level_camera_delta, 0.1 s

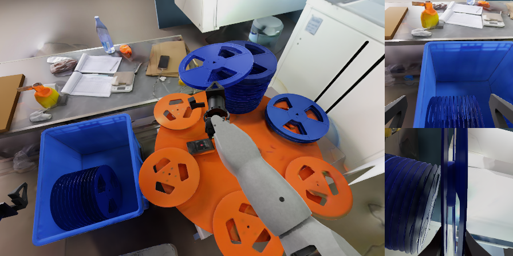R 98 468 526, 6 5 100, -21 -98 6, 17. L -632 628 162, -22 35 91, 97 0 24, 89. Base. Camera 812, 1 83 56, 100 -1 0

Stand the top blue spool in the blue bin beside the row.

R473503487499496496483 B500500500
